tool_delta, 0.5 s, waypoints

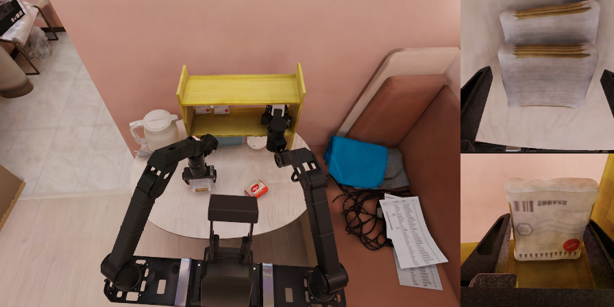R 174 805 783, 16 -2 99, 99 0 -16, 63. L -133 972 535, 1 100 1, 100 -1 7, 99. Camera 1010, -1 82 57, 100 2 0

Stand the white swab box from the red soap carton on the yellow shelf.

R500500500500500500464 L499499502500500500497
